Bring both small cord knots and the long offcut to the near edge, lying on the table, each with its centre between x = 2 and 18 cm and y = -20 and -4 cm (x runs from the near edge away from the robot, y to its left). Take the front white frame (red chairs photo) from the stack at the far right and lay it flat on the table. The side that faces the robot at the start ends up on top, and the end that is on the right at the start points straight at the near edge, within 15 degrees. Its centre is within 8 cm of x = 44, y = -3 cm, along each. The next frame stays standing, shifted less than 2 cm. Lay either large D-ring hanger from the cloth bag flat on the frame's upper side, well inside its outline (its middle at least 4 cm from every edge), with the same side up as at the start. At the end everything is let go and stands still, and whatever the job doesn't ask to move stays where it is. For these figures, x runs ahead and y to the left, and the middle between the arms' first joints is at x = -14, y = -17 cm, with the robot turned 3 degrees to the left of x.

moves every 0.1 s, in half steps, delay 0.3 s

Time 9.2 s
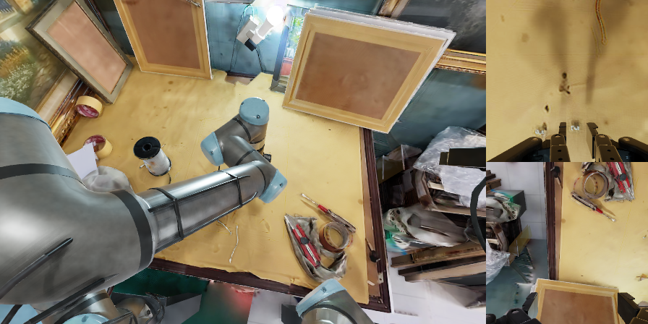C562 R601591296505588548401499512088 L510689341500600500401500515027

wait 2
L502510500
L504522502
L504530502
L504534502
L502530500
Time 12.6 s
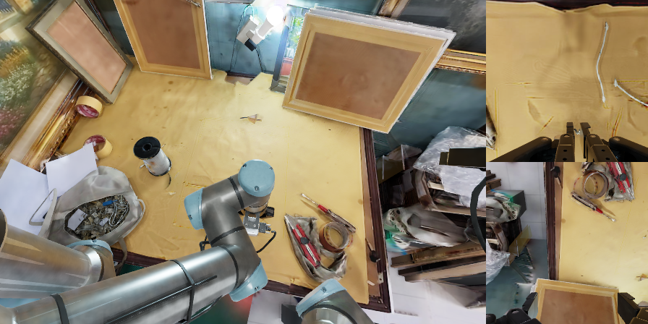C562 R601591296505588548401499512088 L510687287499600500401500515011

L498536482
L499522492500500500516
L499510496500500500516
L500506498500500500516
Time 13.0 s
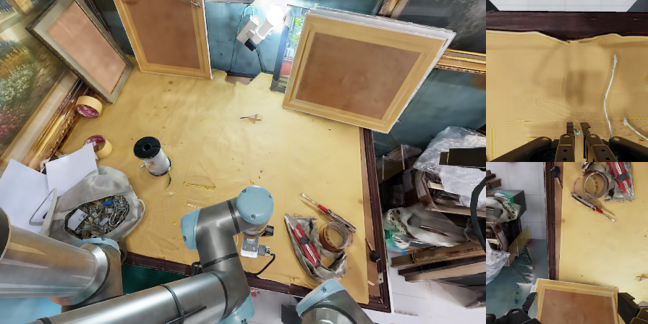C562 R601591296505588548401499512088 L509693281500600500401500515011

L500502500500500500516
L500500500500500500507
hold
hold
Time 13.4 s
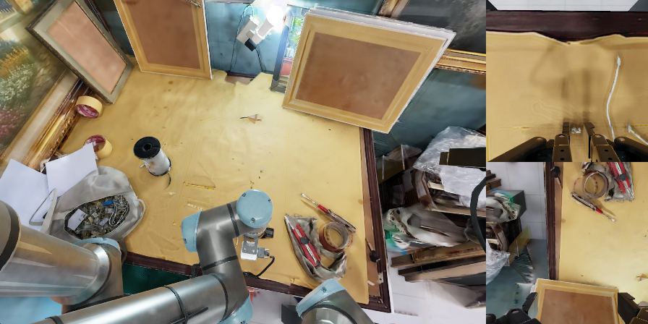C562 R601591296505588548401499512088 L509694281500600500401500515027

hold
L501472506
L502448512
L514446564
L522454612
L532472657
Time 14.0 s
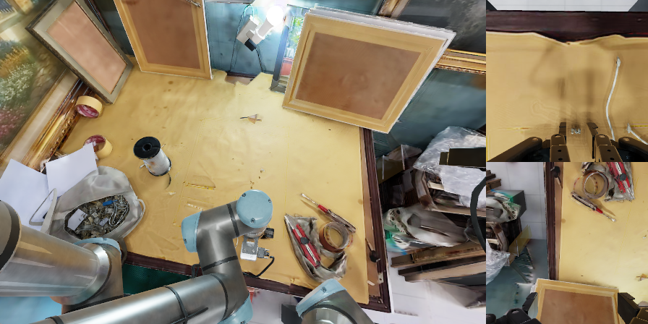C562 R601591296505588548401499512088 L509692281499600500401500515027

L536488688
L540500707
L540506717
L540508719
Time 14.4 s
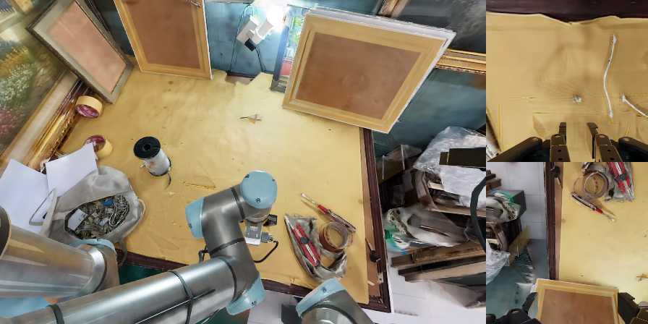C562 R601591296505588548401499512088 L513687297500600500401500515027

L540510719
L533510694
L529510667
L519508617
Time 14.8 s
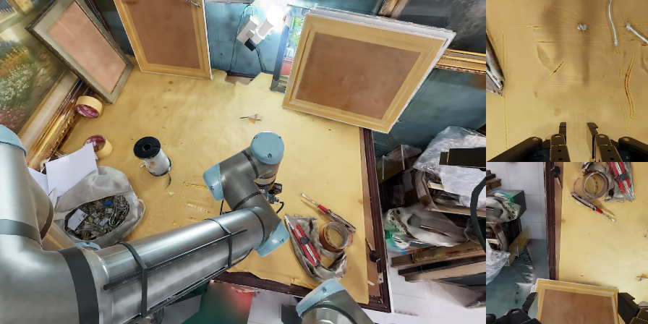C562 R601591296505588548401499512088 L518688323500600500401500515027

L511506574
L505504541
L501502520
L501502510
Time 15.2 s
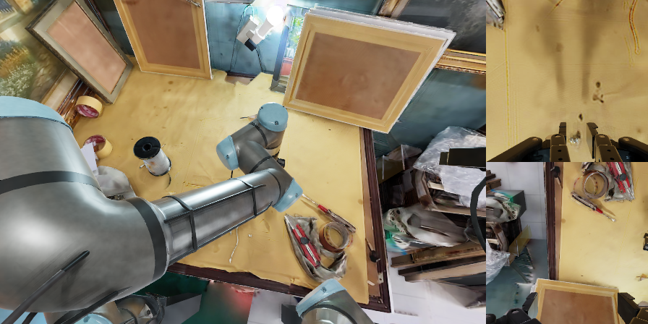C562 R601591296505588548401499512088 L521689338500600500401500515027

L499502506
hold
hold
hold
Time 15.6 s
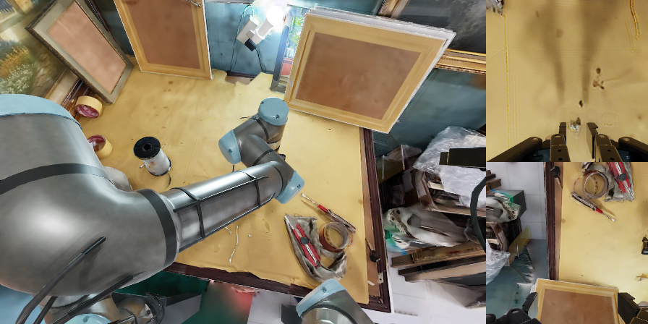C562 R601591296505588548401499512088 L521689341500600500401500515027

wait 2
L502510500
L506522503
L506528503
L504534502
L504528501
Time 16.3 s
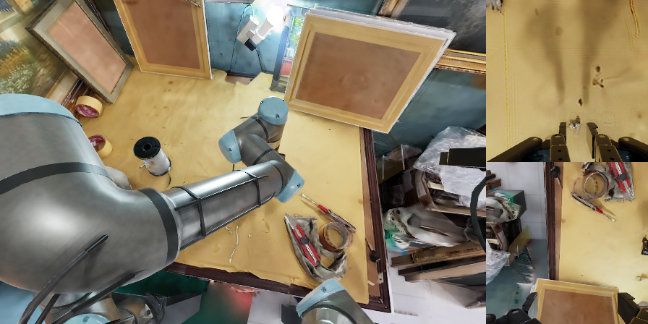C562 R601591296505588548401499512088 L521690341500600500401500515027

L502524500
L500516498
L500510498
L500506498
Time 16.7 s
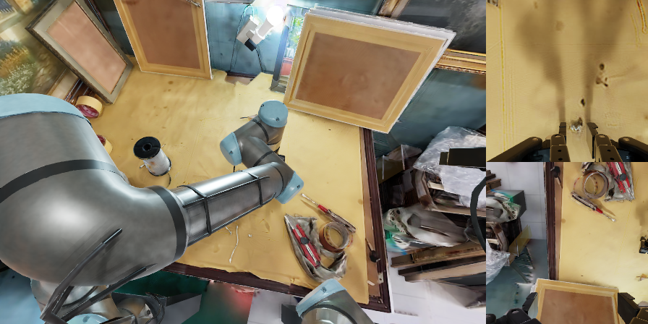C562 R601591296505588548401499512088 L522693342500600500401500515027

hold
L500502498500500500473
L500502498500500500473
L500500498500500500473
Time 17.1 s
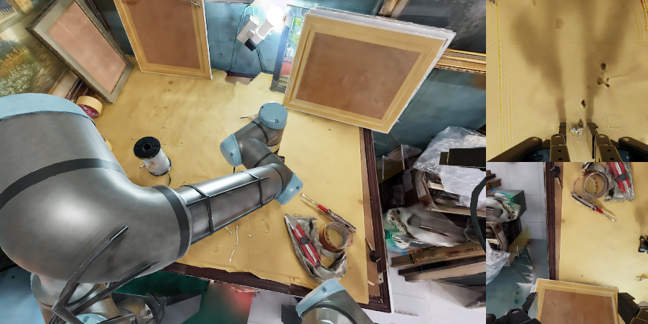C562 R601591296505588548401499512088 L522694342500600500401500515027

L502500500
L502500500500500500489
L502500500500500500490
L502500500500500500490
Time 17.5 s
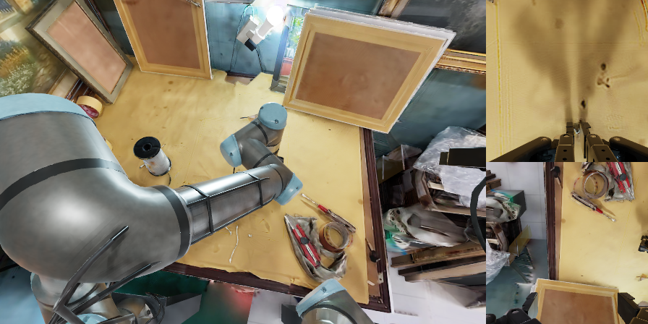C562 R601591296505588548401499512088 L522695341500600500401500515011

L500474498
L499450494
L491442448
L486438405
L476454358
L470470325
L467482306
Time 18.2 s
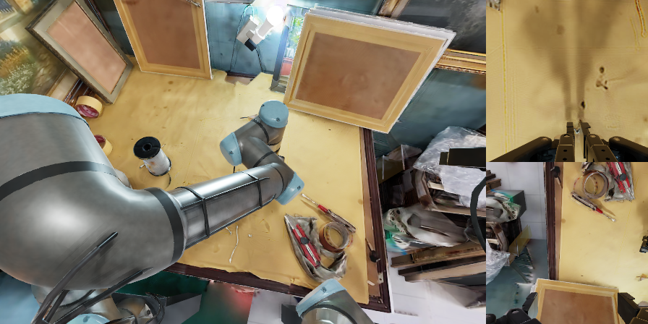C562 R601591296505588548401499512088 L522690338500600500401500515011

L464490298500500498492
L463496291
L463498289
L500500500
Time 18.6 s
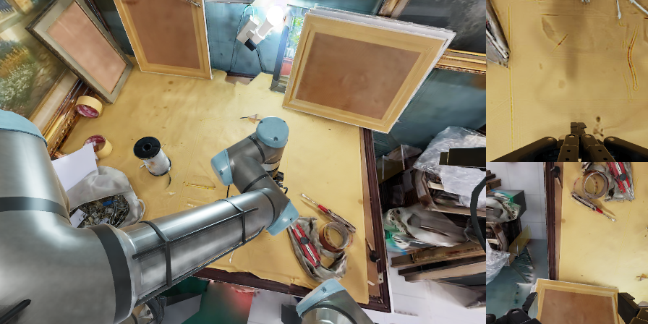C562 R601591296505588548401499512088 L518686314500600500401500515000

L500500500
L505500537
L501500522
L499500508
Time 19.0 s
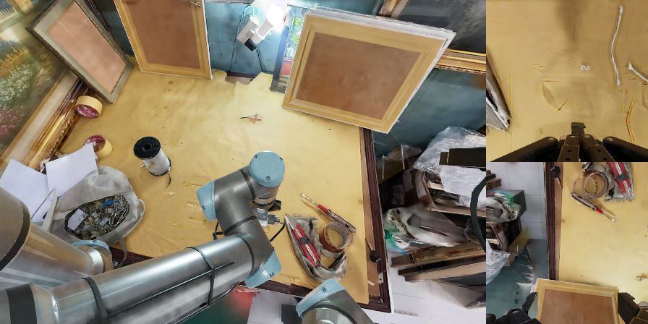C562 R601591296505588548401499512088 L516686301500600500401500515000

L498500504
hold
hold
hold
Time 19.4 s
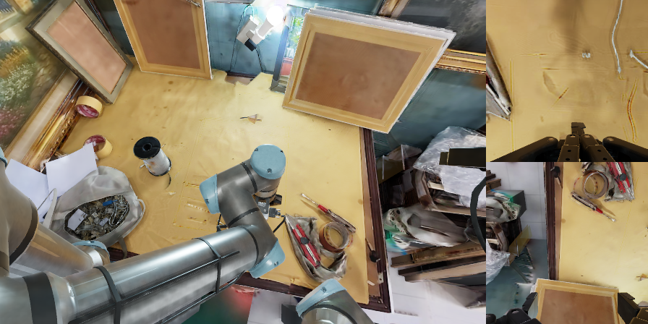C562 R601591296505588548401499512088 L516686304500600500401500515000

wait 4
L505504527500500502514
L509506554500500502506
L515512601500500502519
L520518640500500502519
L521518646500500500514
L520518642502500500519
